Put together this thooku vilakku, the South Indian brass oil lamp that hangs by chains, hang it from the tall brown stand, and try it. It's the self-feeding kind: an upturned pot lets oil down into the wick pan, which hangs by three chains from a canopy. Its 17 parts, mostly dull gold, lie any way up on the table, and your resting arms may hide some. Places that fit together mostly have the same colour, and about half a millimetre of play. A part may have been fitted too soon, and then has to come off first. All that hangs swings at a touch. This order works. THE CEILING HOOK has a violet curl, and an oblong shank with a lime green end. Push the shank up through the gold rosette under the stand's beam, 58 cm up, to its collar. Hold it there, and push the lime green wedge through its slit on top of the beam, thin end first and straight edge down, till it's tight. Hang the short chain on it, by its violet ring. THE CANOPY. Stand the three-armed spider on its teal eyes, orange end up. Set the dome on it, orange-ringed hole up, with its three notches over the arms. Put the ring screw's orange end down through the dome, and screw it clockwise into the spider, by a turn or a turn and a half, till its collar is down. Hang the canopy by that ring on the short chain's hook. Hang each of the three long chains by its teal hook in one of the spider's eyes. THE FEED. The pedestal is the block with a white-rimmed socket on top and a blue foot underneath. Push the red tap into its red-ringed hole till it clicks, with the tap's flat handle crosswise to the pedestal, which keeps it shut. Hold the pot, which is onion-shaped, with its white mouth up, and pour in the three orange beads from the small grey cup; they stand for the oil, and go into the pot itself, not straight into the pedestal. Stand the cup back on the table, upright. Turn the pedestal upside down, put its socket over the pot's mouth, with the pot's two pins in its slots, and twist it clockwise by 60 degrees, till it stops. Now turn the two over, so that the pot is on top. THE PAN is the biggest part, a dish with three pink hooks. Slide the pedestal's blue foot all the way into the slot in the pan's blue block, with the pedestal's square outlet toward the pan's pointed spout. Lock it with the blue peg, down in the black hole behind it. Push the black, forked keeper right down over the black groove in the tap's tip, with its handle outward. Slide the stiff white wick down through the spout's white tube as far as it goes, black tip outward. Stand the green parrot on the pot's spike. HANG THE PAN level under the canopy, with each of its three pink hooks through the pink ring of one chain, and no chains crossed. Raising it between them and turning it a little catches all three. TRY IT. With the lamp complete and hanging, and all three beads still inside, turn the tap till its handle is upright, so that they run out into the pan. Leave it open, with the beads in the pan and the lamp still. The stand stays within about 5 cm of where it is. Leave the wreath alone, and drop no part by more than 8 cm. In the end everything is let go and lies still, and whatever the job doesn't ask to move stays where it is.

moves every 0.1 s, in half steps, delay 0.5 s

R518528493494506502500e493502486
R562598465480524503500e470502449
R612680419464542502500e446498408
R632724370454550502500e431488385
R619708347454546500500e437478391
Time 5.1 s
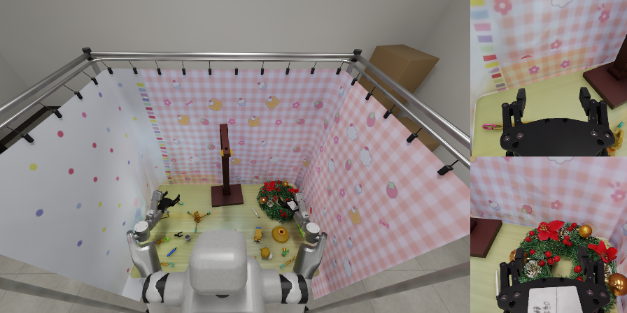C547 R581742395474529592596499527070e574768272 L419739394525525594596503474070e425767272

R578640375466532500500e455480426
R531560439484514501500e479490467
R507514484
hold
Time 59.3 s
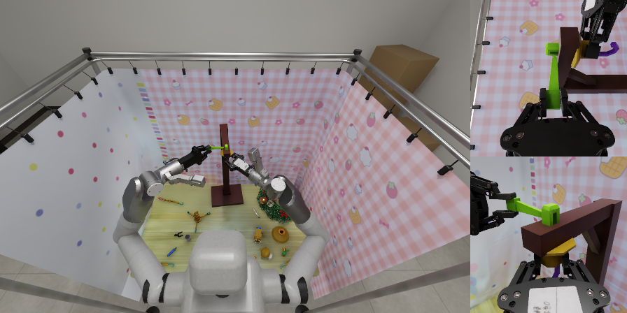C547 R496656395421489561561500579026e601718330 L482642390574499567502600499017e393708325

R496500496 L500500500500500500490
R496500496
R496500496
R496500496
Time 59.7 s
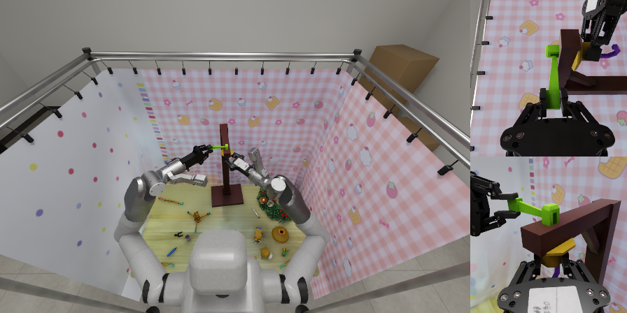C547 R497656395422489561562500579026e601718330 L483642391574499568502600499017e394707326

R496500496
R496500496 L506500500
R496500496 L512500501
R496500496 L516500499
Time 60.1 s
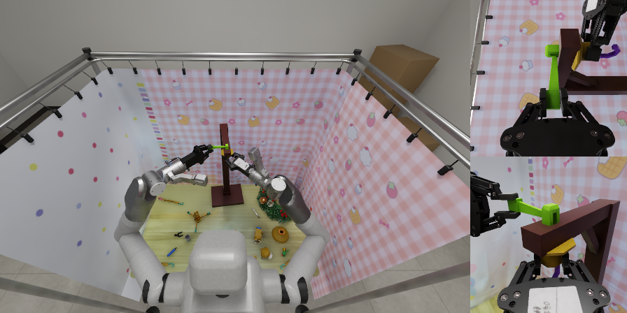C547 R497656395422489561562500579026e601718330 L483642391573499568502600499017e394707326

R496502496 L500500500500500500490
R494502494 L500500500
R494502494
R494502494
R494502494
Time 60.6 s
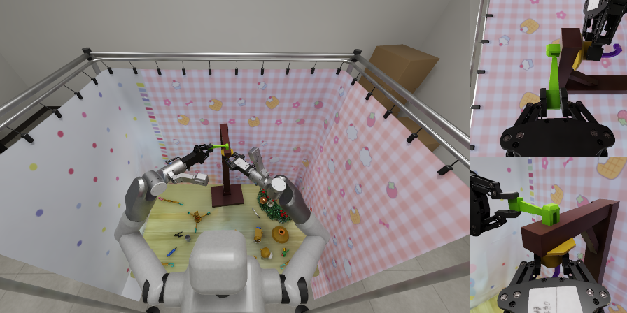C547 R497656396422489562562500578026e601718330 L484642392573499569502600499017e394707326

R494502494 L498502496500506502490
R494502494 L492502494500512506490
R494502494 L492502496500508504490
R496502496 L492500504
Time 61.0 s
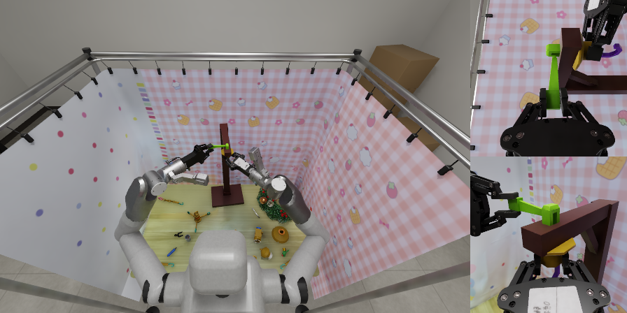C547 R497656396422488562562500578025e601718330 L484642392573499569502600499017e394707326

R496502498 L496500502
R496502498
R496502498
R496502498
R496502498
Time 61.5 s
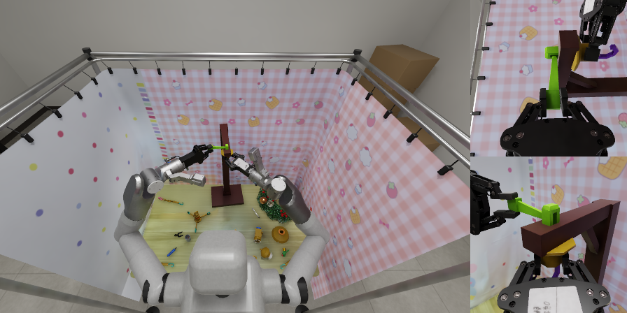C547 R497656395422489561562500579025e601718330 L483642391576501565500600500017e394707326

R496502498
R496502498
R496502498
R496502498 L502502498
R496502498 L504502496
R496502498 L508502498
R496502498 L512502501
R496502498 L514500501
R496502498 L516498499
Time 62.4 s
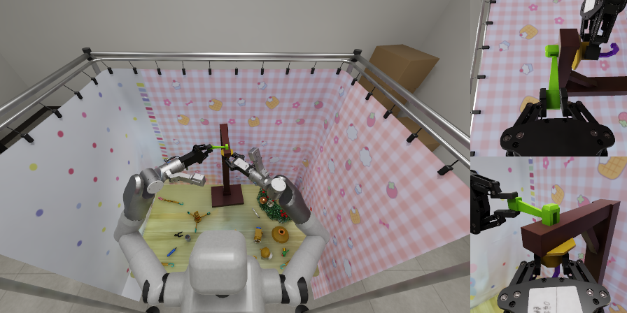C547 R497656395422489561562500579025e601718330 L483642391576500565500600499017e394707326

R496502498 L516498501
R496502498 L514498501
R496502498 L514498501
L516498501
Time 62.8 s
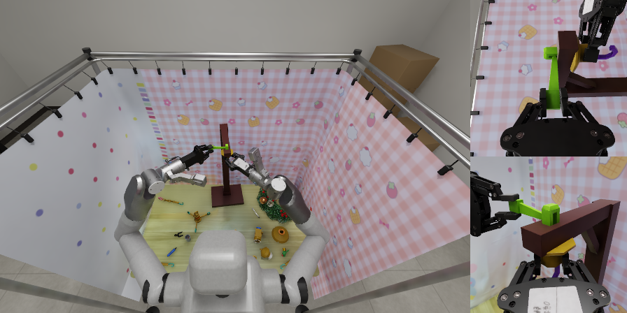C547 R497656395422489561562500579025e601718330 L484642391576501565500600499017e394707326

L514498501
L514500501
L516498501
L514498501
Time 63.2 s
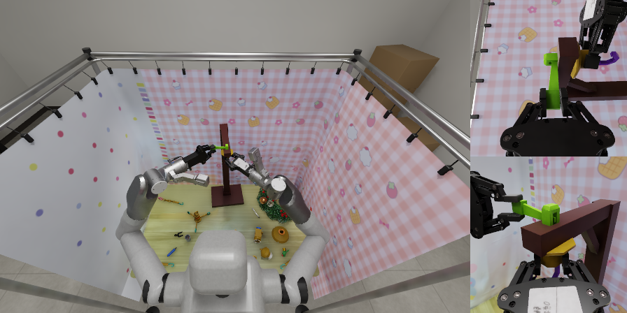C547 R497656395422489561562500579025e601718330 L487642391576501565500600499017e395706327

L514498501
L514498503
L512498501
L510498500
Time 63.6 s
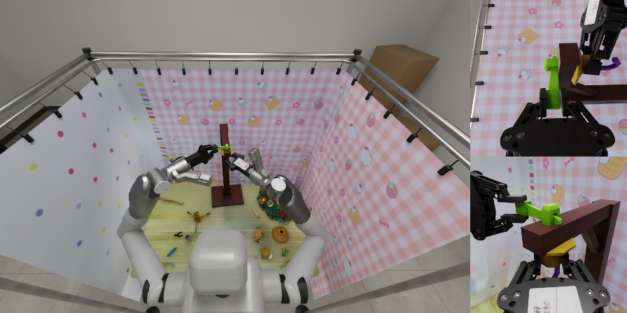C547 R497656395422489561562500579025e601718330 L489642391576501565500600499017e396706329

L512498501
L514498501
L514498501
R496502498 L500500500
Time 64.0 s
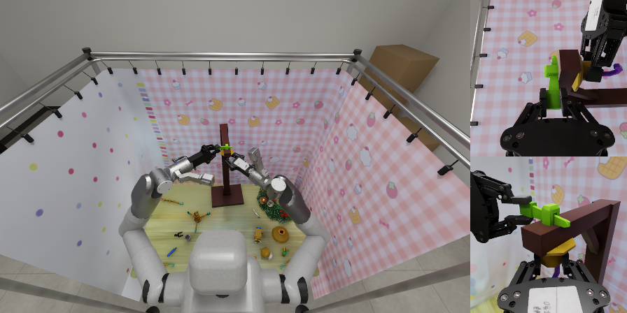C547 R497656395422489561562500579025e601718330 L491642391576501565500600499017e398705330

R496502496 L500500500
R496502496
R496502498
R496502498
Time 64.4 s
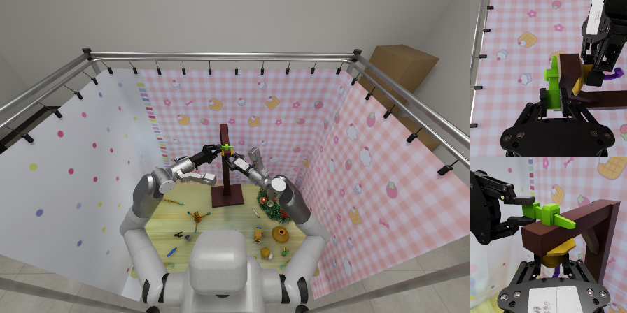C547 R497656395422488561562500579025e601718330 L493642392576501565500600499017e398705330

R496502498500498498514 L502500500500498500514
R496502498500498498514 L502500500500498500514
R500502500500500498511 L502498500500500500511
R502506504
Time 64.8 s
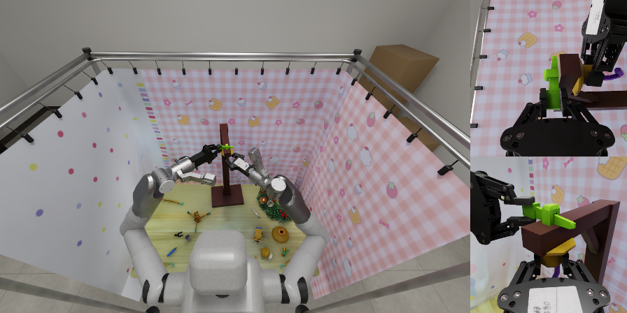C547 R497656395422488561562500579025e601718330 L493642392576501565500600499017e398705330

R502504502
R502502502
hold
hold
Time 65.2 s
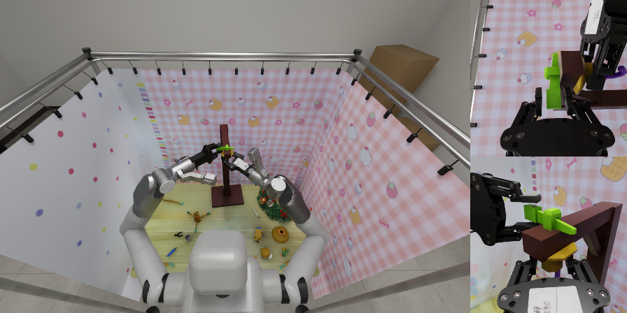C547 R496655394421488560561500580037e601718330 L493642392575501566500600499029e398705330

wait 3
R523506483 L477504479502500502500
R546510466 L454508460504500504500
R537506476 L461504474
R525528481498494492500 L470520491512502509500
R521552471497484486500 L468540491521506517500
R527546481499490486500 L466538497517502515500
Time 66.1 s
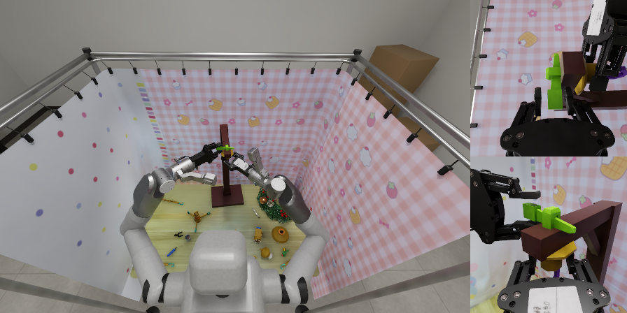C547 R497656394421489560561499579038e601718329 L492642391576501565500600499030e398705330

R519552485499488484493 L470540503515502515514
R511564480499482480493e519504471 L474544503521504519514
R510558492497488484495e511504480 L476540505517502515509
R511554488497486484500 L478540503517502515500
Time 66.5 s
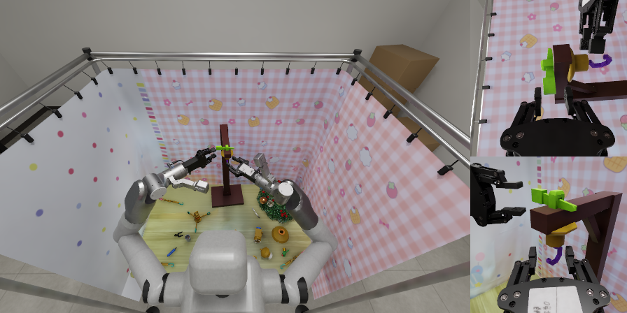C547 R502660388418492556557498582038e608719322 L486645386577500564494600507030e392708324

R511564480499482480500 L476544503521504519500
R511556488497486484500 L478540503515504515500
R509558486497486484500 L478540505515504515500
R509564478499482480500 L476546507519506519500
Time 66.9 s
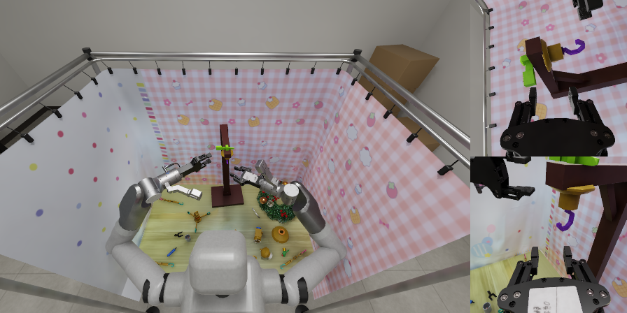C547 R505672383412503547546492588032e614718315 L481652385579500561483596522043e387713315

R511554482499484482500 L478542507515506517500
R511552480499486484500 L478542509513506517500
R511560474501482482500e504502490 L480546509515510519500
R511556476501484482500e502504494 L480544509513508517500
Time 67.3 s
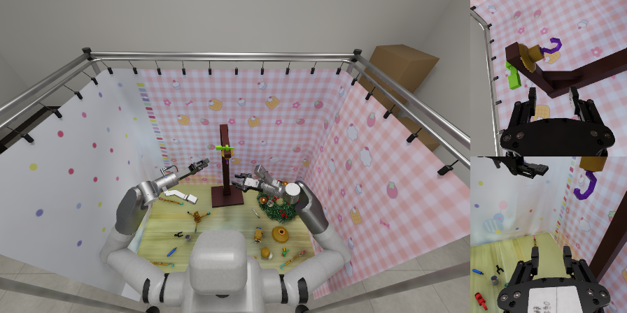C547 R506683379408515535534488593032e617717311 L477659385581501558473589536043e383716309

R509554476499484484500 L482544509511508515500
R509560468501482482500 L484546507513512519500
R511556472501484484500 L486544509511512517500
R511556470501484484500 L488540509509512514500
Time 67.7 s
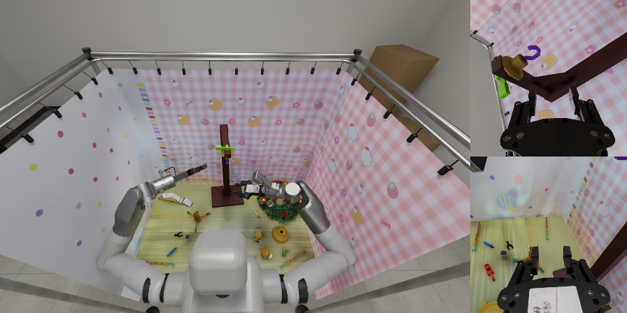C547 R508693375407526525522485596032e618715309 L474666385584504555465581548043e382718304

R513560467501482482500 L487546511509514518500e508504510
R513558467501484482500 L487542511509514516500e504498510
R512558464501484482500 L487544511509514518500
R512560462501482482500 L492544510507516518500
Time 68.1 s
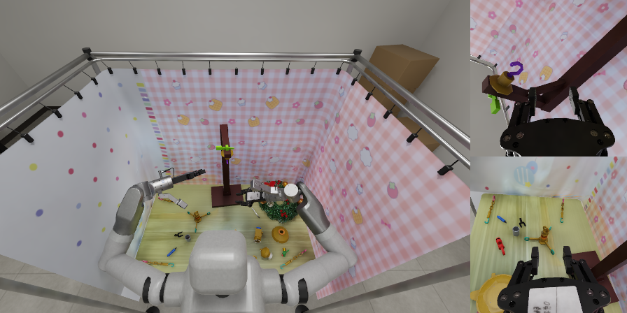C547 R510707368409540512505483598032e619715308 L470677387587511548458568560043e382721304

R512558462501482484500 L494538508507516516500e492472506
R512558460503482484500 L490542508505514518500e486462501
R514562459503482482500 L488544509505514520500
R514562457501482482500 L488544509505514520500
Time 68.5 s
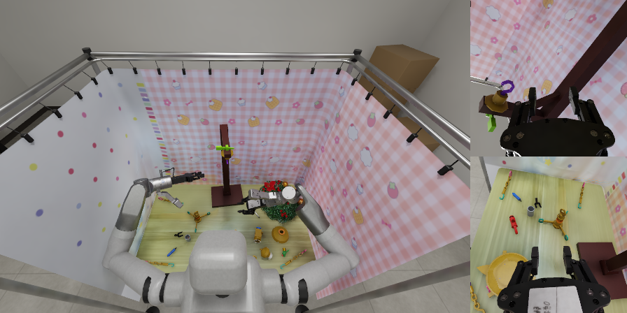C547 R513719362414551501491482598032e620714306 L468686389589519540456557570043e384722306

R507538474500490490500 L492524506504508510500e486462495
R507538474500490490500 L492526504503508512500e484456493
R509552466501486486500e504486496 L486540503505512518500
R510562456501482484500e504484498 L488544505503514520500
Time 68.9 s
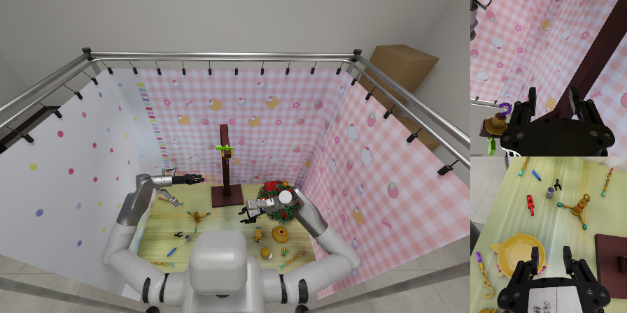C547 R515731354421561491476482595032e620713305 L467695390590529531458547578043e384719308

R509538474503490488500 L492526506501508512500
R507536472500490490500 L496522504502510510500
R509552466503486486500 L492534502503514516500e500464508
R508562456503482484500 L490542502503516520500e500458510
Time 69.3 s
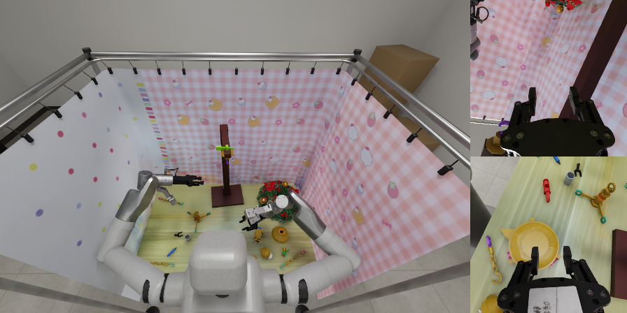C547 R517741348429568484465485592032e621713304 L466702391589538524461539583043e382712309

R501538468500488492500 L488526501503508514500
R497538468500488492500e500490508 L492524502501508512500
R502552462503486486500e497490512 L492536500503514516500
R506560456503484484500 L492542500503516518500
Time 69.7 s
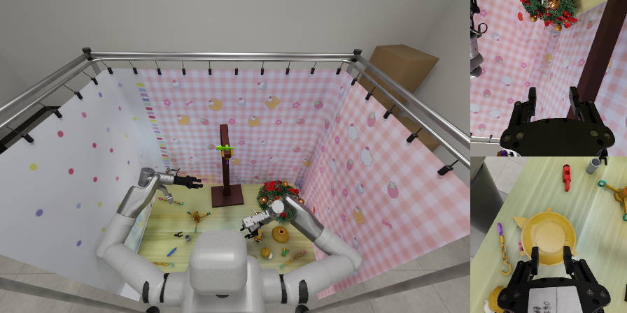C547 R519750342437575480456487589032e621711304 L464709391587547517465533588043e383708311

R499534472500488492500 L494524500499510512500e502466506
R497536468500488492500 L494524498499510512500e502460506
R502552464503486488500 L486536499503512520500
R500560452501482486500e489502522 L488542497503514522500
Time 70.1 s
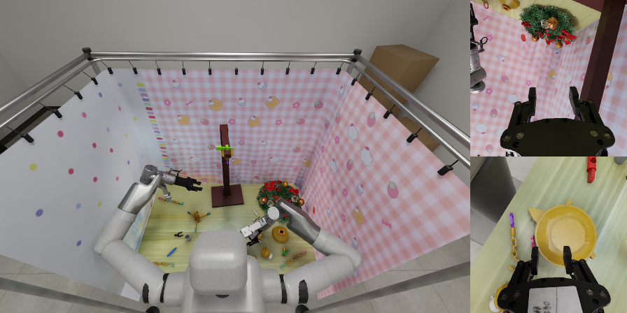C547 R521761335446581476447490584032e621711305 L462715391582556511469527591043e383702313

R497536468500488492500e493492520 L496524498501508512500
R499536470500488492500 L494524498501508512500e506470504
R502550466503486488500 L490536496501512518500e508462506
R500560452501484486500 L486544495503514522500
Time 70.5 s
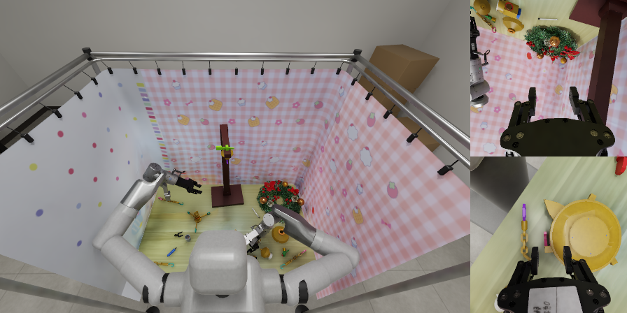C547 R522770329456586473440494579032e620712306 L461722391576565504476522594043e384697315

R498536466500488492500 L492526498501508514500
R495510482498494498500e493486518 L490536494501510518500
R496500496e497476516 L484556491505516530500e514464511
L485570485504518536500e515462513
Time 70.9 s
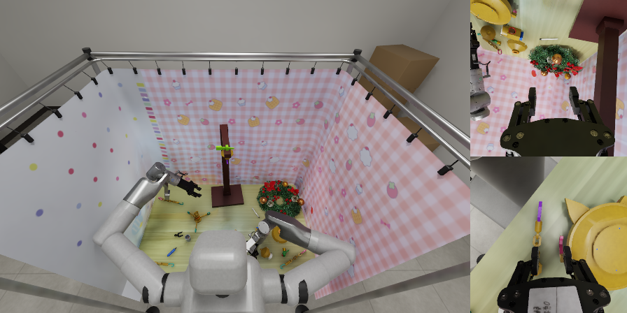C547 R524780323466589471433498574032e619712310 L460729390569573500481518597043e386693317

L483568485506516536500
R496500500 L483568483506514536500
L483568481506514536500
Re498476510 L487564481506514534500e521462513
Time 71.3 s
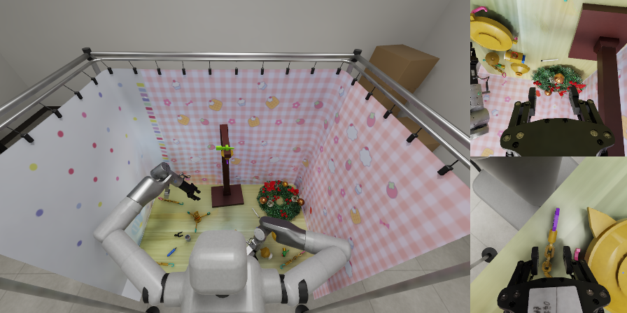C547 R524786318472591469429502570032e617713313 L458737389557582496487514598043e388689319

Re497474512 L489554485505510528500e526456511
L485540487505508524500
L490522494501504514500
L494520494502504510500e518474507
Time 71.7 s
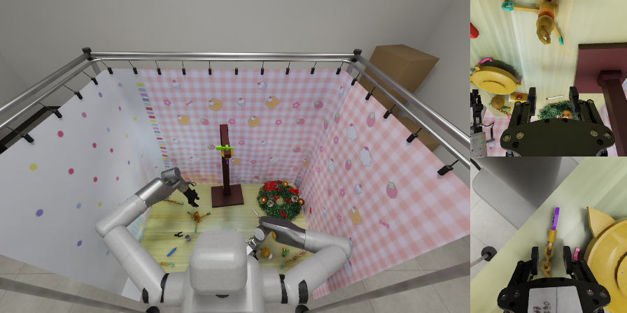C547 R524786318472591469428502570032e616711314 L454751386533594495496506600043e391684322

L494522496503504512500e522468507
Re498476508 L490520494501504514500
Re498476510 L494516494502502510500
L494514496502502508500
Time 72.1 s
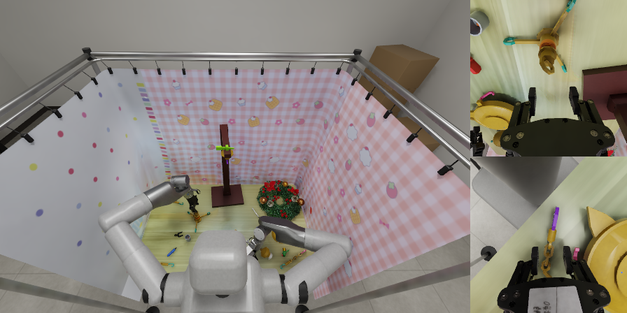C547 R524786318472591469428502569032e616709315 L452761384515599497502502600043e395678324

L494514496502502506500e524468505
L496514498502502506500e528462505
L488510499502502510500
L494510498502502508500
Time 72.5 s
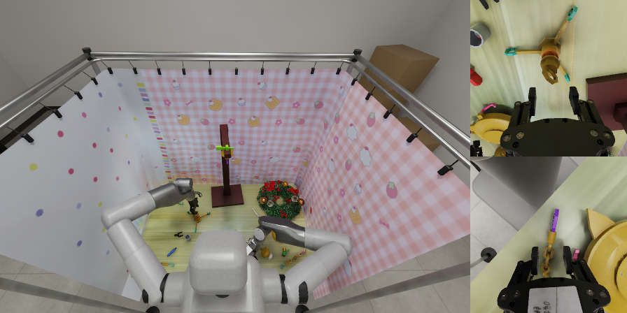C547 R523786318472591469428502569032e616707316 L451765383507600499504501600043e398674326

Re498482506 L498506498
Re498484506
hold
hold
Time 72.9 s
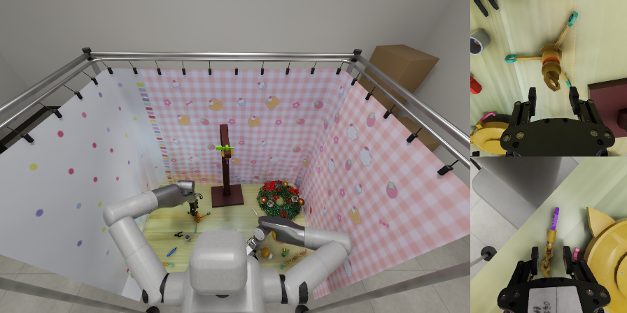C547 R524786318472591469428502569032e616706316 L450768382502600500506500600043e401670326

hold
hold
R492516494
R486530489
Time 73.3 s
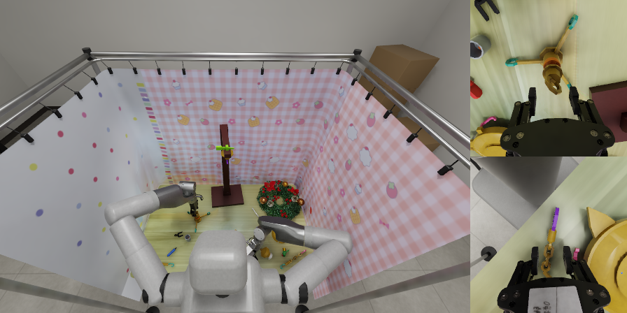C547 R524786318472591469428502569032e616704317 L450769382500600500507500600043e403669327

R489536483
R491536486
R491534486
R491532486
R494518490
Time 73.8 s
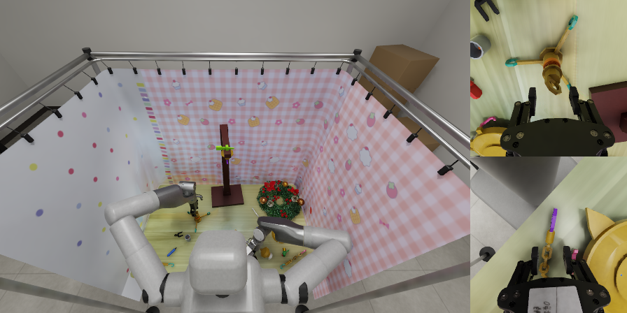C547 R522788318472591470428501570032e615705318 L450769382500600500507500600043e403669327

R500506494
R500502498502500500468
R500502498502500500468
R502500496500500500480
